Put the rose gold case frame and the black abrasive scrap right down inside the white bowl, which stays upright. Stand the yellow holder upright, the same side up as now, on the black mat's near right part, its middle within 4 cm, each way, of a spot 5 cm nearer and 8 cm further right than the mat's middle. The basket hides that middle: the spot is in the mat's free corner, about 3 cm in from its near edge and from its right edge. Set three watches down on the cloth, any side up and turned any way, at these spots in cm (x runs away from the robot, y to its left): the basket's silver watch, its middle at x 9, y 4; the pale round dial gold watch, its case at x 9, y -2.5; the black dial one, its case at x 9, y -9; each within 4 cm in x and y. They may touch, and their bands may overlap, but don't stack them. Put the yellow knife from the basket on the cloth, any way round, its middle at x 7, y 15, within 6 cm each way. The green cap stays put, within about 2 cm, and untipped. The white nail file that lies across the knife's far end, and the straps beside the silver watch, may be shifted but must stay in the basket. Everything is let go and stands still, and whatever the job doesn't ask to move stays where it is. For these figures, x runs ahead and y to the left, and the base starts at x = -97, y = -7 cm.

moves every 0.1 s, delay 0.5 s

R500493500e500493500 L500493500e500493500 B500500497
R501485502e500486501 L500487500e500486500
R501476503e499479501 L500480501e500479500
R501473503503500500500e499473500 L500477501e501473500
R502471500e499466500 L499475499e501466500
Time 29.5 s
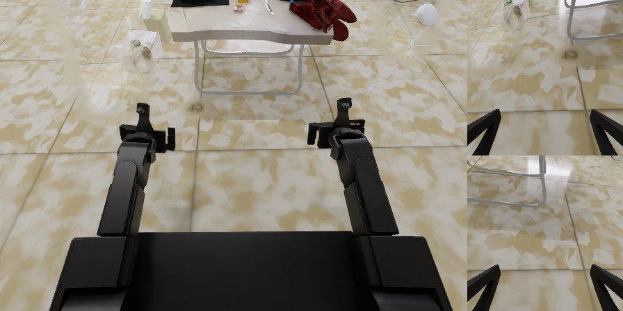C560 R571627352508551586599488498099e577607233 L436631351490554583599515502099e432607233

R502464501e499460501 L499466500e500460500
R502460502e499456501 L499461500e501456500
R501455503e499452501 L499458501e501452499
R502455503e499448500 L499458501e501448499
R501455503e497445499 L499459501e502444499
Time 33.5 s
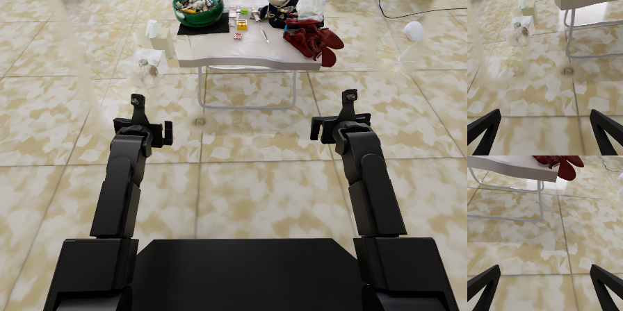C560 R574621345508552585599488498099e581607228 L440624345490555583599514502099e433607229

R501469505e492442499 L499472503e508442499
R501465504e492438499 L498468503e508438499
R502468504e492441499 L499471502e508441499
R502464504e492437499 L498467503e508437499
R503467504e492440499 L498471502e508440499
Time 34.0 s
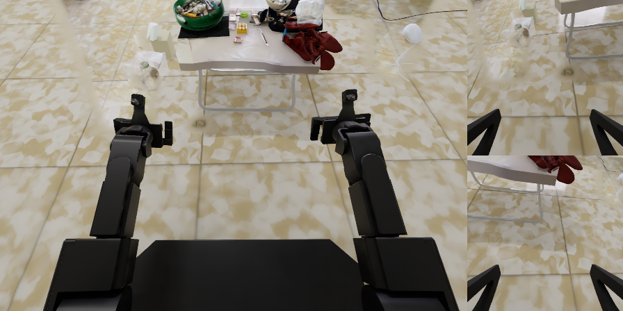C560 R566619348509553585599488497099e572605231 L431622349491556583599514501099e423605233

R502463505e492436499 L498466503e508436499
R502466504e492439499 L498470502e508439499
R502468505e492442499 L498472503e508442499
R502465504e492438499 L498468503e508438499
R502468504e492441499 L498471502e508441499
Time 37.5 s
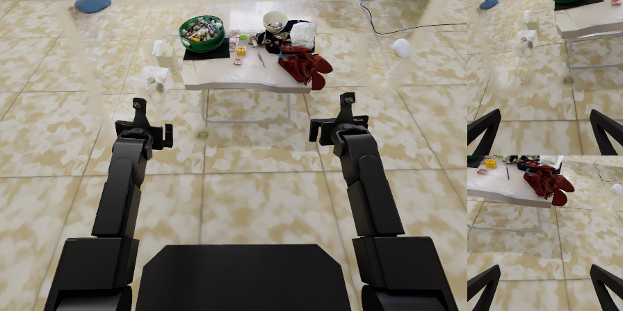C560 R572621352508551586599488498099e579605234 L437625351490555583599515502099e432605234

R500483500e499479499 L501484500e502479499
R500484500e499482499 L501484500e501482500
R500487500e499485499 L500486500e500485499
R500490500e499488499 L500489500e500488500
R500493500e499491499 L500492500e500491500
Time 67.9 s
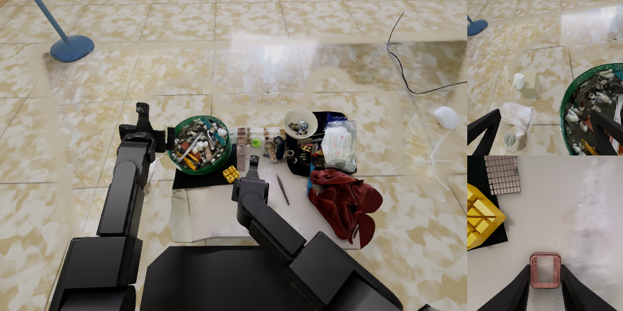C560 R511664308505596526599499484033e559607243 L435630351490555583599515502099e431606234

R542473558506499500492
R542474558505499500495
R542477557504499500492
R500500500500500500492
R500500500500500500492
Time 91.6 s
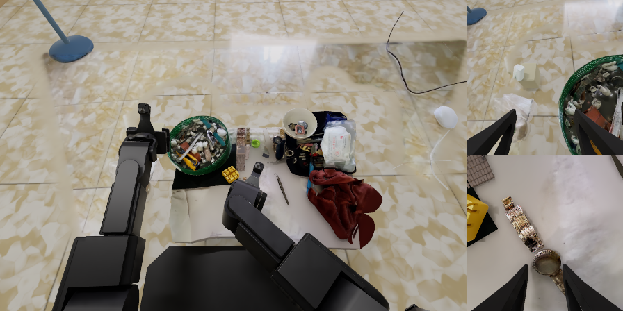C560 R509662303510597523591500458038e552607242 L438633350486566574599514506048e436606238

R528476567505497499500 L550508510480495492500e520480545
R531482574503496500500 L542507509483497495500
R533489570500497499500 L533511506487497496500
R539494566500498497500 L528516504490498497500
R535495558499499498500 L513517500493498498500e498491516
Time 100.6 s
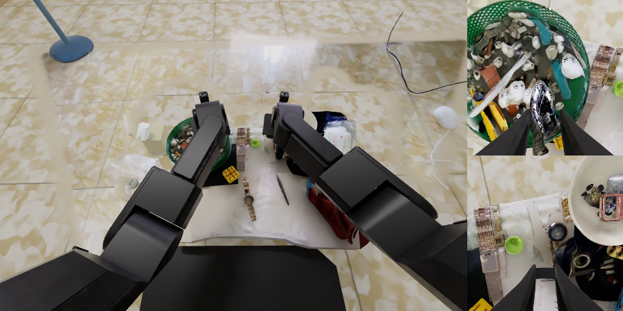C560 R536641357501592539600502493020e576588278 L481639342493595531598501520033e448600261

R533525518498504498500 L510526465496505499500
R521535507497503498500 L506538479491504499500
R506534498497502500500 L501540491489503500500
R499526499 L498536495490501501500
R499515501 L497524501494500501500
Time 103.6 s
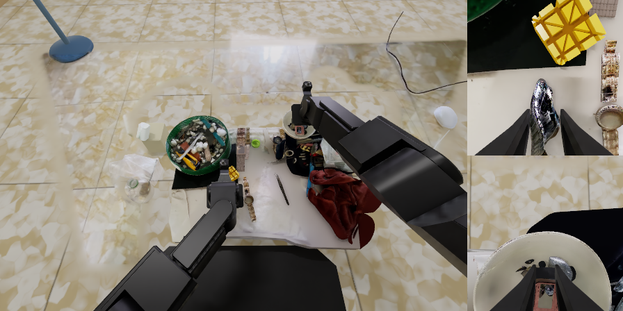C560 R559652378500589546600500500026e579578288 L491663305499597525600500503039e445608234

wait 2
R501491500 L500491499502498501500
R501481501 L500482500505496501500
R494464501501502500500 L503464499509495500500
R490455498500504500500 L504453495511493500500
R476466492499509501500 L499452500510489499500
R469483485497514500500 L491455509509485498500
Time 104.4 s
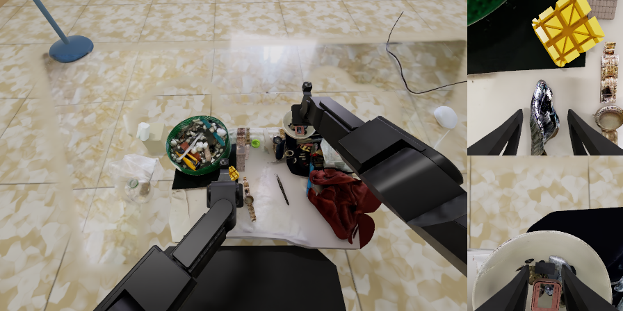C560 R559653377500590543600500500035e580578288 L490662306498597526600501504049e445608234

R458500477493517501500 L474472527503481497500
R450504475491518502500 L461487540498479497500
R454506477492518502500 L453494549497478499500
R464508481492517500500 L456500543495479499500
R479523484493513499500 L464505533493482498500
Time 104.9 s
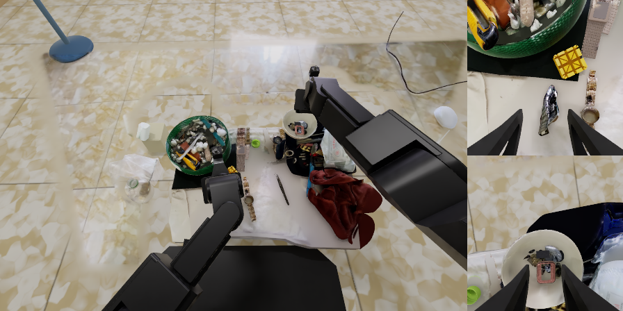C560 R559637375510592537598497479035e579578288 L487641309489591541597501523049e447608235

R488531493496508499500 L468505530494484498500
R497533494496505500500 L476509522496489499500
R500532494496503500500 L483515515496492499500
R501521496 L492518504496496500500
R500513497 L497516500498498501500e496497505
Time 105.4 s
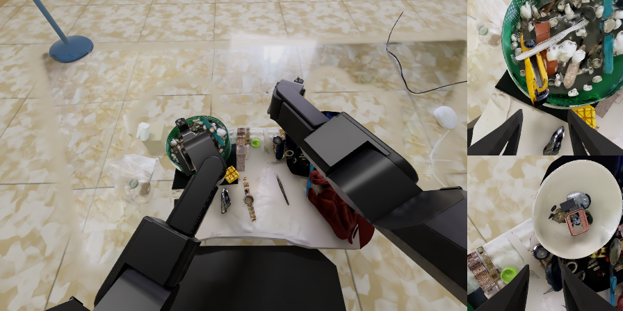C560 R540642364517596521587495451035e563580290 L467636329480593531582499557049e448606247

R497505500 L501509499e495498503
R497501500 L498503500499502502500
R496498501 L494500502
R496498501 L493500502
R496498501 L493500501
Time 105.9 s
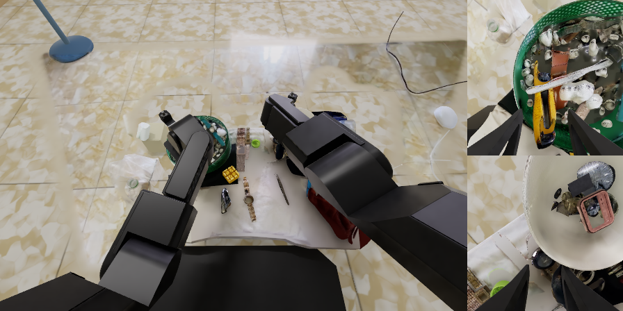C560 R540655363519597517584493447035e554579292 L461641335480595524573498568049e449603256

R496498501 L493500501
R496498501 L495501500
R497498501 L498500500
R499498501
R499498501
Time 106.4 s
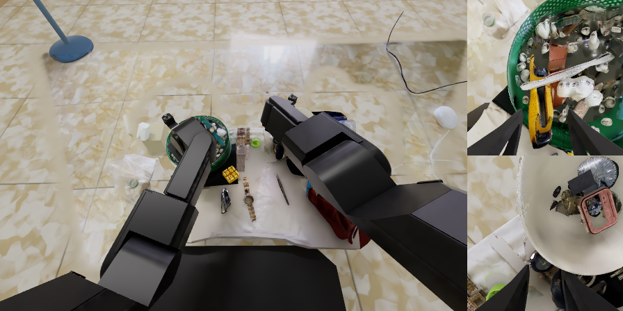C560 R540656363519597516584492447035e554579292 L462642335480595524574498567049e448603256

hold
hold
hold
hold
R499499500500495499500
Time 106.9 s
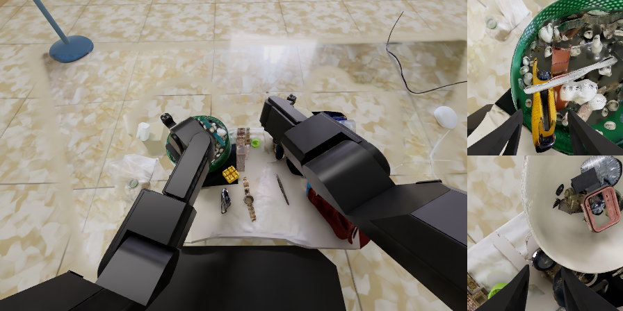C560 R539656363518597516584493447035e554579292 L460642336479595524574500567049e447603256

R499499500500490498500
R500498500501482497500
R503500497500477496500
R509506492500474495500
R508506493500473495500
R507503495501473496500
R506502496501473497500
R508504495501476497500
R510506494500479496500
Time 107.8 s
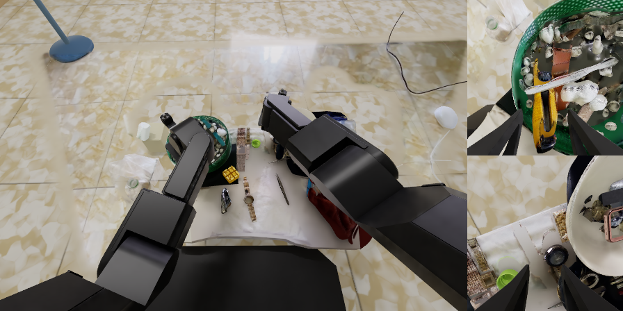C560 R535653364513597521597492477035e559580290 L460642336479595524574500567049e447603256

R508507493499482497500
R508506494500485497500
R508503497501490498500
R508502498500493498500
R506502497500497498500
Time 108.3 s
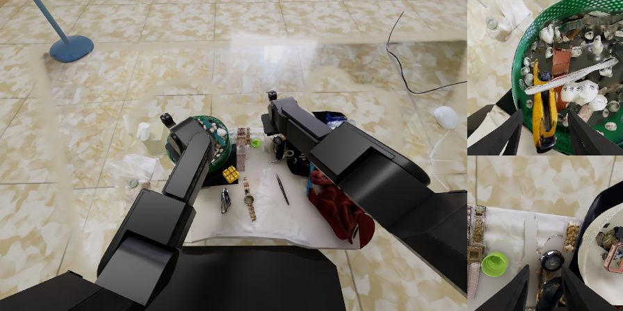C560 R536653364505596526597490522035e570581288 L460642336479595524574500567049e447603256

R506503497
R505502497
R505502497
R505502497
R505501498
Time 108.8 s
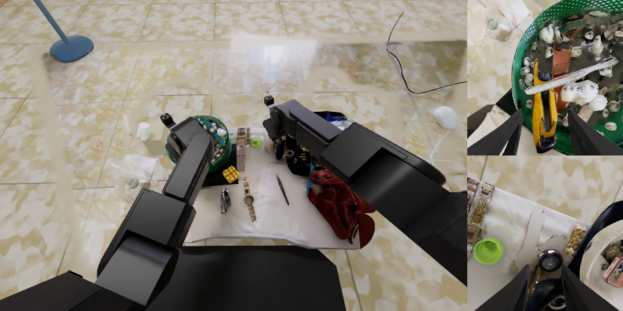C560 R536655362501596526592489537035e574580288 L460642336479595524574500567049e447603256

R503501499
R501501499
R500501498
hold
hold
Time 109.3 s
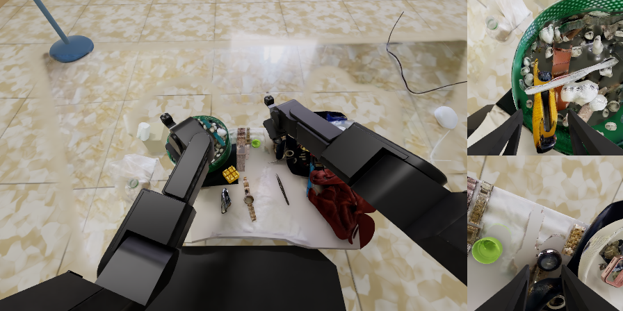C560 R537654363502596527592488537035e575580288 L460642336479595524574500567049e447603256

hold
hold
R501502499
R500501499
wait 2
R503504499500500500515 L498504501500499500500
R505508499499500500515 L496508502500498500500
R506511498499500500508 L498511500
R506512499 L500511499
R503512498 L501511498e498499502
R503512498 L503511497e498498502
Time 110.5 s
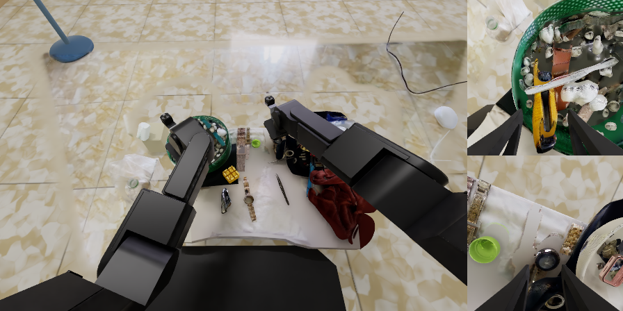C560 R537655363502596528592487538041e575580288 L460642336478594525574500567049e447603257

R500510498 L501508500
R498508499 L498508500
R498507500 L499507499
R498506500 L500506498
R498503501 L501505499
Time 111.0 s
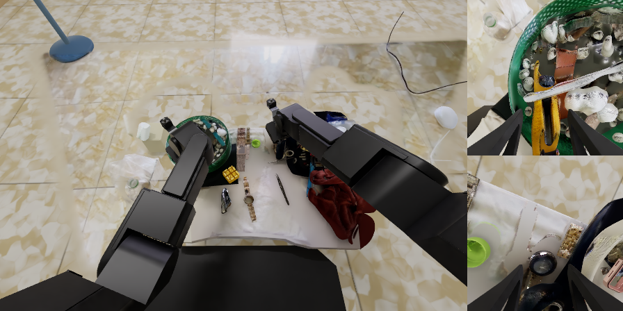C560 R540659363502596528592487538049e574580288 L460648336479595524574499568049e447603257

R498502502 L501505498e497498503
R497500502 L501504498e496498503
R498500502
R497498503 L498500499
R497498502
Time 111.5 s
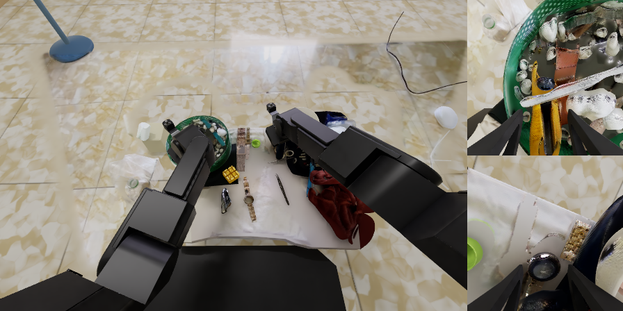C560 R540662362502596527592487538049e573580288 L459650336477594524574500567049e447603257

R497499502
R497498503
R497499501
R498497502
R498497503
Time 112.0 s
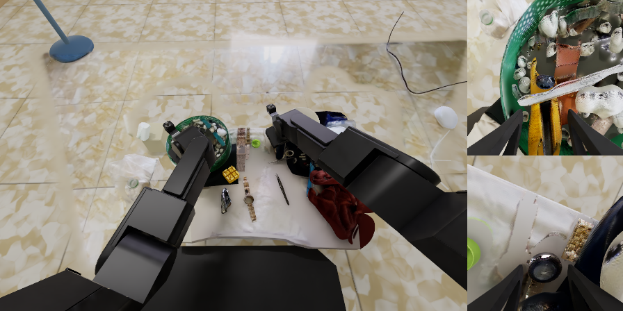C560 R540663361502596527592487538049e572580288 L460651336479595523573500568049e446602258

R498497503
R498497502
R500498501
R501498502
R502498501
R502499501
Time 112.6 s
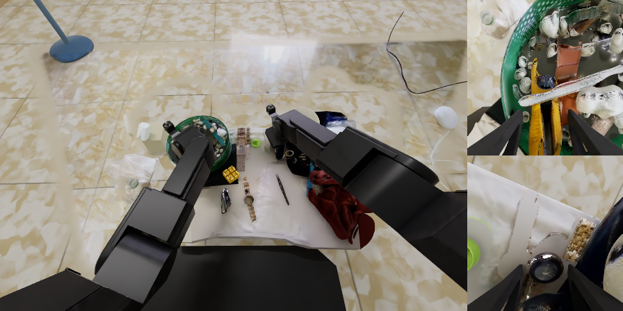C560 R539664361502596526592487538049e572580288 L459651336479595523573500568049e446602258

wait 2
R501499500500500500495 L500500500500500500495
R501499500500500500495 L500500500500500500495
R499499500500500500492 L500500500500500500492
R499499500500500500492 L500500500500500500492
R500499500500500500492 L500500500500500500492
R500499501500500500492 L500500500500500500492
R500500500500500500492 L500500500500500500492
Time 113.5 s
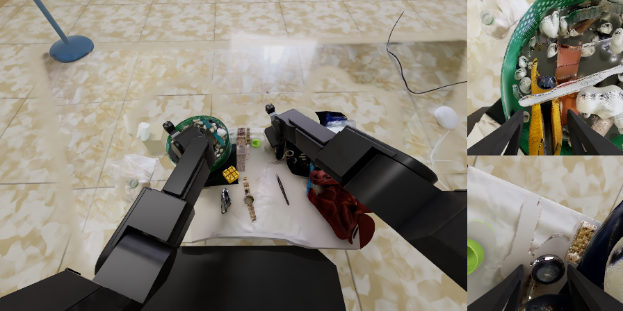C560 R539663362502596527592487538044e571580288 L459651336479595523573500568044e446602258

R500499500500500500492 L500500500500500500492
R501499500500500500492 L500500500500500500495
R500500500500500500495 L500500500500500500506
R500500500500500500506
hold
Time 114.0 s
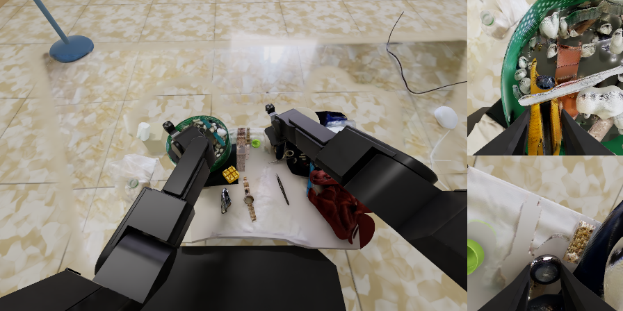C560 R539663362502596527592487538031e571580288 L459651336479595524573500568034e446602258

hold
hold
hold
R499491499 L500492499
R498483499 L500484499
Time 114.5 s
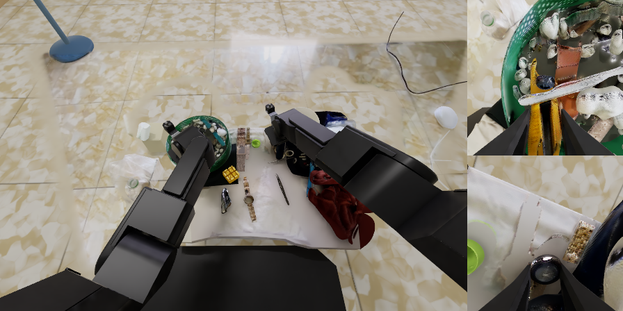C560 R539663362502596527592487538031e572580288 L459651336478595524573500568034e446602258

R492473498 L497476499
R487470493 L496470500
R483473491502498502500 L492476493504501502500
R483479488 L489484486505501502500
R490486490 L488493478503501502500
R494490493 L487500473
R499497494 L492499481501501501500
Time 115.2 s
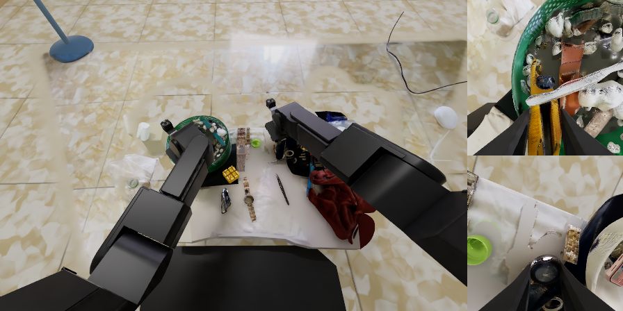C560 R538653362504596526592486537031e575580288 L458645334478595521573501569034e443602257

R500501495 L494496488
R502504494 L499497493
R502504494 L500499495
R502504494 L501500496
R502504495 L501500496
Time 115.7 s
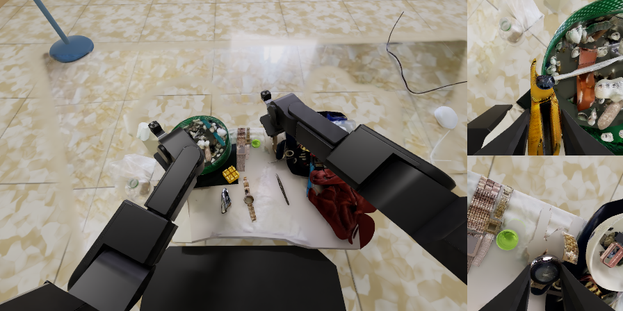C560 R532645360502596528591487538031e577581286 L452641327475593525573501569034e436603252

R502503496 L501501496
R501501498 L501501496
L500501496
L500500498
hold
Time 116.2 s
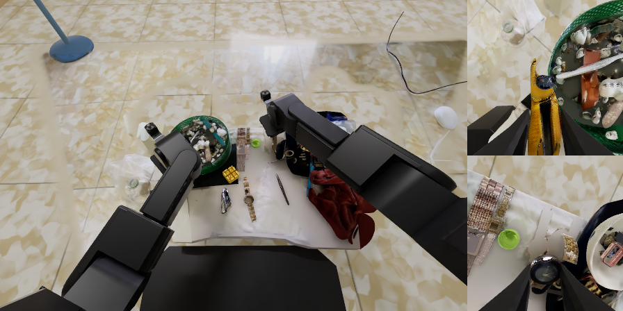C560 R533646359502596527591487538031e578581286 L452640326475593527573500568034e435604250

hold
hold
hold
hold
hold
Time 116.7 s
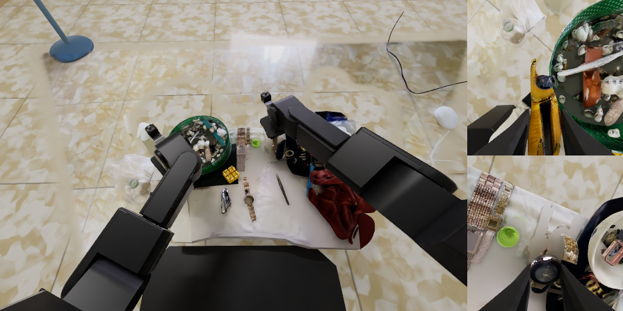C560 R533647358502596527591487539031e579582283 L452641325475593526573500568034e434604247

hold
R498500491 L504500493502504501500
R496500481 L507501486502509501500
R492502462499498501500 L516505470502517501500
R489501449499497501500 L520506462504522502500
R485500439500495501500 L524507455505525501500
R480498434501495502500 L525507455505526501500
R479497435501495502500 L519516463504520501500
R480497436500495502500 L515528470502515500500
R484497445500496502500 L508534481500507500500
R486497451500496502500 L500538487497502501500
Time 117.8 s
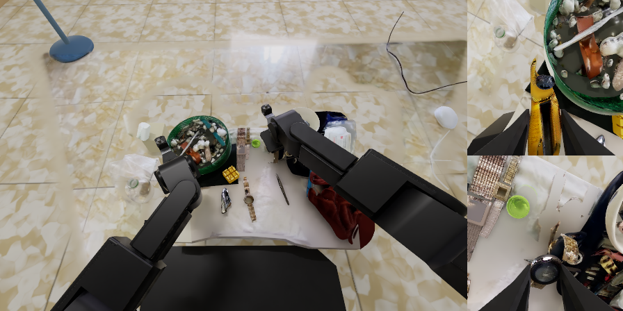C560 R532648339504597526591486539031e584588273 L459643312481590540591500542034e429605234

R490505464501497501500 L497532494497499501500
R491512472 L498524497e510502494
R496521485 L502518498
R497526494 L504515497498498498500
R502527499 L503510498
